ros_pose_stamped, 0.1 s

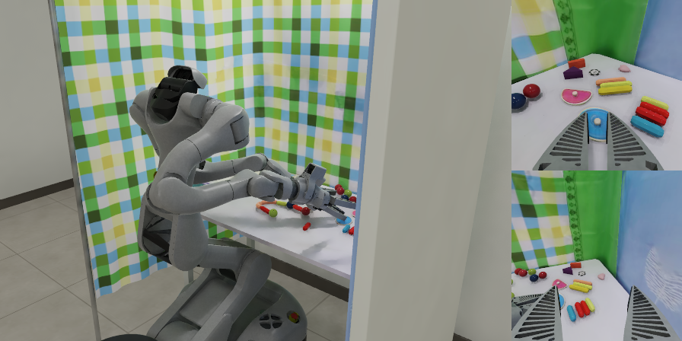R 326 -421 176, 88 -32 -35, -35 -94 -2, 119. L 491 -319 26, 57 -61 -55, -73 -68 0, 32. Camera -1012 -1138 825, 72 60 -34, 64 -77 0
right_pose: {position: {x: 0.3264, y: -0.4206, z: 0.1758}, orientation: {x: 0.808, y: -0.150, z: 0.563, w: 0.093}}
right_gripper: {position: 0.1191}
left_pose: {position: {x: 0.4910, y: -0.3190, z: 0.0260}, orientation: {x: 0.807, y: -0.353, z: 0.435, w: 0.188}}
left_gripper: {position: 0.0324}

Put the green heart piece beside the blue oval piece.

right_pose: {position: {x: 0.3264, y: -0.4205, z: 0.1757}, orientation: {x: 0.807, y: -0.150, z: 0.563, w: 0.094}}
left_pose: {position: {x: 0.4943, y: -0.3042, z: 0.0599}, orientation: {x: 0.811, y: -0.336, z: 0.444, w: 0.181}}
left_gripper: {position: 0.0342}
